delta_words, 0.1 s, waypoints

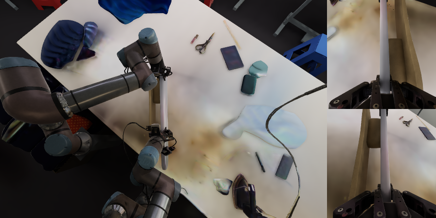R 3 826 47, 20 89 41, 98 -22 -1, 24. L -5 798 365, 20 96 -20, -98 21 1, 24. Camera 974, 0 98 21, 100 0 0

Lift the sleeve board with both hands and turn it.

R left 48 up 3 near 7 tipaway 1 cw 21 close 24 L right 67 up 3 near 25 cw 21 close 24
